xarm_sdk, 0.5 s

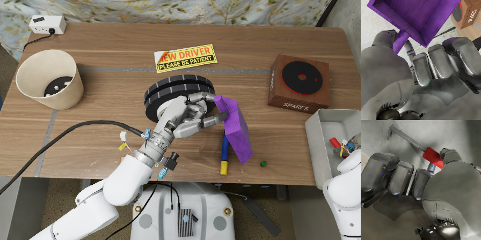R 394 -542 56, 0 0 -100, -38 93 0, 16, tips -32 -160 231, -32 -186 232, -9 -152 134, 12 -153 130, 32 -156 123. L 402 -94 349, -2 -100 7, 96 -4 -29, 15, tips -50 156 225, -51 182 227, -23 155 128, -2 156 126, 18 165 120. Camera 163 4 823, 41 0 -91, 0 -100 0
right.set_servo_cartesian([393.8, -541.7, 55.6, 179.9, 0.0, -157.8])
right.set_gripper_position(145)
right.move_thumb(-32.3, -159.6, 231.3)
right.move_index(-31.7, -186.0, 232.5)
right.move_middle(-9.5, -151.8, 134.0)
right.move_ring(12.0, -153.2, 129.6)
right.move_little(32.1, -156.1, 123.2)
left.set_servo_cartesian([401.8, -93.8, 349.5, -76.9, 72.5, -168.6])
left.set_gripper_position(133)
left.move_thumb(-49.9, 156.0, 225.1)
left.move_index(-50.9, 181.9, 226.7)
left.move_middle(-23.1, 155.5, 127.6)
left.move_ring(-2.2, 156.3, 126.0)
left.move_little(18.4, 164.5, 119.5)

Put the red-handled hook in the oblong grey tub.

right.set_servo_cartesian([393.8, -542.7, 29.7, 179.7, 0.2, -158.0])
right.set_gripper_position(0)
right.move_index(-31.6, -185.9, 232.4)
left.set_servo_cartesian([417.4, -130.7, 352.5, -78.6, 71.9, -170.8])
left.set_gripper_position(0)
left.move_thumb(-49.9, 156.0, 225.2)
left.move_index(-50.8, 181.6, 226.6)
